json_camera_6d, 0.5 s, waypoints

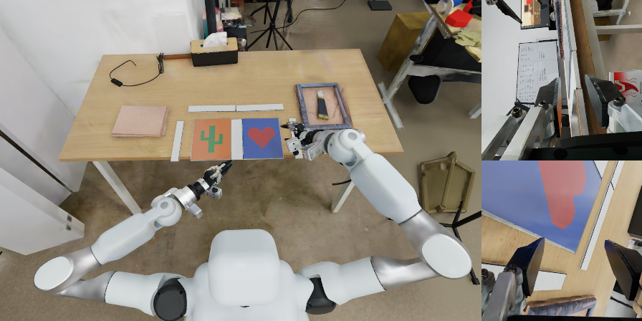R 169 -108 1031, -47 -23 85, -35 -84 -42, 57. L -43 13 1038, 72 -58 39, 0 56 83, 23. Camera 886, -2 -55 -84
{"right": {"position": [0.169, -0.108, 1.031], "rotation": [-0.814, 0.491, -0.310, -0.348, -0.840, -0.417], "gripper": 0.057}, "left": {"position": [-0.043, 0.013, 1.038], "rotation": [0.694, 0.597, -0.402, -0.001, 0.559, 0.829], "gripper": 0.023}}

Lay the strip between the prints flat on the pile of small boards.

{"right": {"position": [0.172, -0.101, 1.027], "rotation": [-0.811, 0.497, -0.310, -0.351, -0.836, -0.421], "gripper": 0.060}, "left": {"position": [-0.036, 0.012, 1.045], "rotation": [0.696, 0.596, -0.399, -0.001, 0.557, 0.830], "gripper": 0.023}}
